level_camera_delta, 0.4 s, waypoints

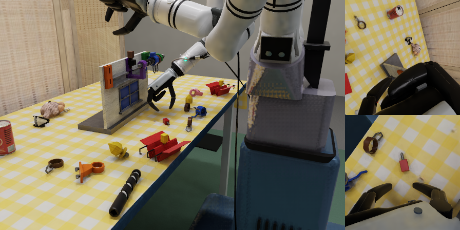R -29 352 989, 22 86 -46, -97 14 -19, 35, tips -7 72 134, -6 128 141, -14 89 85, -32 88 81, -51 93 79. L -142 54 726, -56 73 39, -47 -66 59, 33, tips 13 68 134, 15 123 141, 20 86 84, 37 87 77, 55 94 72. Camera 391, 0 35 93, 100 0 0

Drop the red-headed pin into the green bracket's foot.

R495499480500496497498i500501500m500500500l500500500 L500500500500500500501t500500500i500499500l500500500
